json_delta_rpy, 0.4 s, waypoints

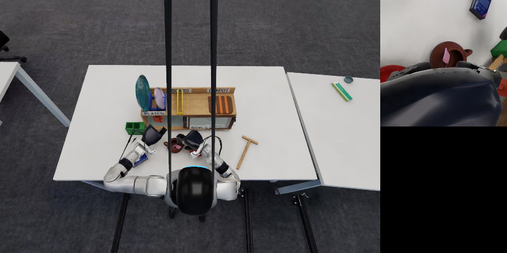R 247 50 100, -1 54 -84, 44 76 48, 37, tips -20 58 119, -22 110 120, -53 46 56. L 303 196 92, 54 3 -84, 49 -82 29, 73, tips 15 42 125, 18 131 123, 51 52 62. Camera -139 14 1049, 46 0 -89, 4 -100 2

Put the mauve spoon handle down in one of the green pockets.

{"right": {"position": {"x": 0.0, "y": 0.0, "z": 0.1}, "grip": 0.36, "thumb": {"thumb_x": 0.0, "thumb_y": -0.4, "thumb_z": 0.0}, "index": {"index_x": -0.1, "index_y": 0.3, "index_z": 0.0}}, "left": {"position": {"x": -7.1, "y": -1.9, "z": 8.1}, "rotation": {"roll": -10.4, "pitch": 4.0, "yaw": 0.5}, "grip": 0.85, "thumb": {"thumb_x": -0.1, "thumb_y": 0.5, "thumb_z": 0.1}, "index": {"index_x": -0.2, "index_y": -0.7, "index_z": 0.1}}}
